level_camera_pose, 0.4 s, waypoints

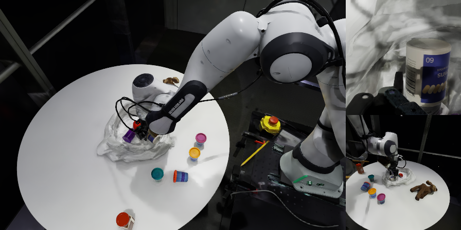R -103 808 494, -1 100 1, -68 0 -73, 68. Camera 860, 0 80 60, 100 0 0
R474702374499600501432500427068

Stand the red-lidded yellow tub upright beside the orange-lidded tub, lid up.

R482688357513599492448500414079
